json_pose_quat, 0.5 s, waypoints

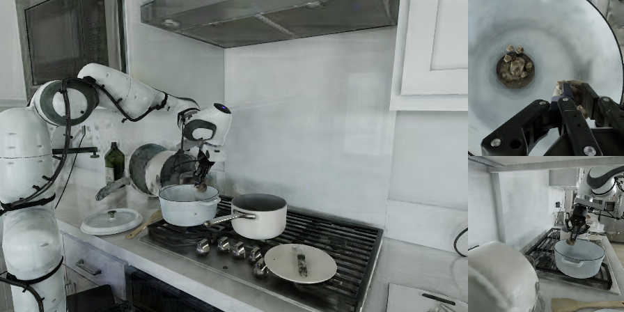R 547 192 188, -7 49 -87, 79 56 25, 15. Camera 72 -816 489, 53 83 -17, 84 -54 0
{"arm": {"position": [0.547, 0.192, 0.188], "rotation": [0.141, -0.418, -0.872, -0.211], "gripper": 0.015}}

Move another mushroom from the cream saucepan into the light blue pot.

{"arm": {"position": [0.543, 0.224, 0.125], "rotation": [0.138, -0.422, -0.869, -0.219], "gripper": 0.014}}
